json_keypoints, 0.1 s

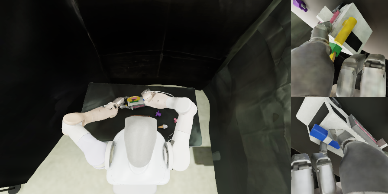R 507 -47 114, 3 -20 -98, -98 -20 1, 14, tips -41 -86 195, -41 -109 196, -22 -78 98, -3 -80 91, 16 -86 80. L 467 131 81, 9 -58 -81, 98 18 -2, 73, tips -54 57 198, -54 146 198, -25 79 97, -3 80 94, 15 86 83. Camera -11 -22 1219, 44 -1 -90, 1 -100 2
{"right": {"points": [503.3, -23.0, 231.4, 523.7, -44.0, 113.9, 490.8, -50.6, 114.1], "thumb": [-41.1, -86.4, 195.4], "index": [-40.8, -108.9, 195.9], "middle": [-21.8, -78.4, 97.5], "ring": [-2.5, -79.6, 90.8], "little": [15.6, -85.7, 80.4]}, "left": {"points": [456.2, 201.0, 178.0, 512.9, 139.4, 80.2, 421.2, 122.9, 81.9], "thumb": [-54.4, 56.6, 198.5], "index": [-54.1, 145.7, 198.4], "middle": [-24.6, 78.5, 97.5], "ring": [-2.8, 80.0, 93.6], "little": [15.0, 85.6, 82.9]}}

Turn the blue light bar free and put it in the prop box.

{"right": {"points": [504.1, -23.1, 235.4, 518.2, -45.8, 118.0, 498.5, -49.3, 118.0], "index": [-40.8, -108.8, 195.9]}, "left": {"points": [456.5, 201.1, 178.5, 504.0, 137.9, 80.9, 431.1, 124.7, 82.2], "thumb": [-54.5, 56.3, 198.4], "ring": [-2.8, 80.1, 93.4]}}
